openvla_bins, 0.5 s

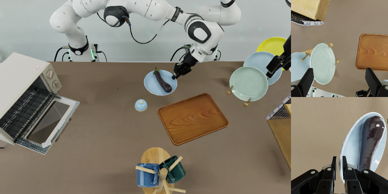R 166 -112 1173, -57 67 48, -69 -8 -72, 13. L 505 -94 801, -1 58 81, -90 35 -26, 86. Camera 901, 2 -59 -81

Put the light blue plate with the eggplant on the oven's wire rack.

128 128 128 128 129 127 0 128 128 128 128 128 128 249
